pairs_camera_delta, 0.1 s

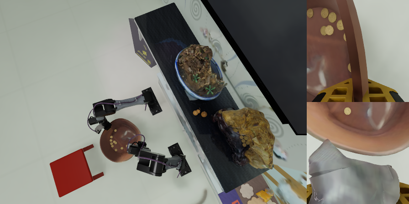R -114 372 1139, -26 16 95, 20 -96 22, 61. L -416 240 1296, 2 63 78, -75 -50 43, 4. Camera 1055, 0 -22 -98

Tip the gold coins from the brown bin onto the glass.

R: position x=+0 y=+0 z=+0 grip=-2 | L: position x=+5 y=+2 z=+2 rotation rx=-1.0 ry=+1.1 rz=-0.2 grip=-4
